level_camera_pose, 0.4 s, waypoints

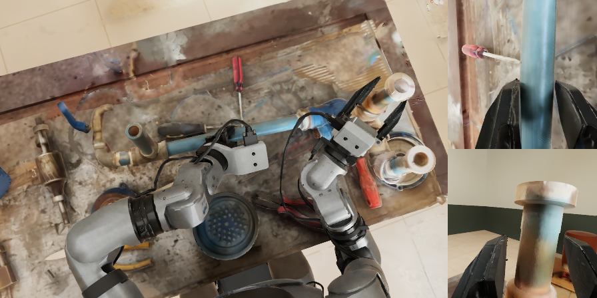R 260 566 205, 58 -37 73, 77 -6 -64, 46. L 17 711 168, 34 73 60, 18 58 -80, 29. Camera 761, 0 98 20, 100 0 0
R565642301558463573577494436046 L504678292534573560518558420029

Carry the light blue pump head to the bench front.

R563636300556457571578498438000 L505677293535571562517560422000
